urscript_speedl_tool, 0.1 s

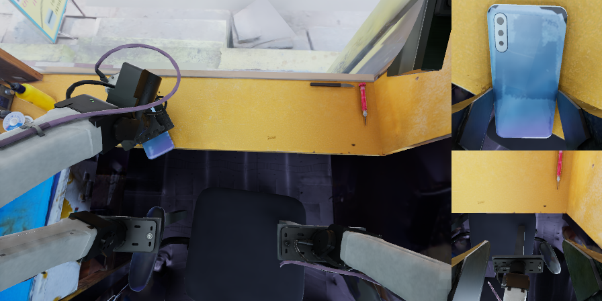R 269 259 174, -2 90 44, 100 3 -2, 87. L -209 539 179, -23 89 41, 88 1 47, 75. Camera 557, -2 97 22, 100 2 0

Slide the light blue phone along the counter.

speedl(in_tool([0.000, 0.000, 0.000, 0.00, 0.00, 0.00]), a=5) # right
rq_move(0) # right
speedl(in_tool([-0.091, 0.068, -0.050, 0.30, -0.02, -0.48]), a=5) # left
rq_move(66) # left
